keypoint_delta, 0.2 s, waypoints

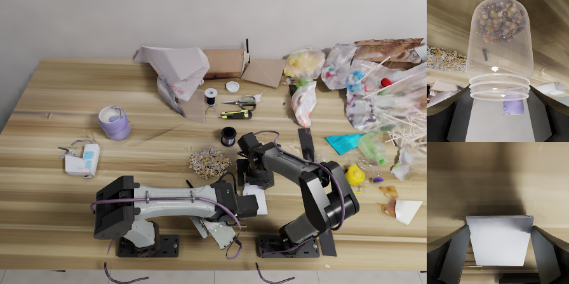R 168 898 378, 4 98 17, 100 -4 1, 76. L -30 805 276, -20 95 25, -80 -1 -60, 66. Camera 926, 1 84 54, 100 -2 0

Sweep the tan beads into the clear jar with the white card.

R503511498507496496475503494 L502507504512500516489498495
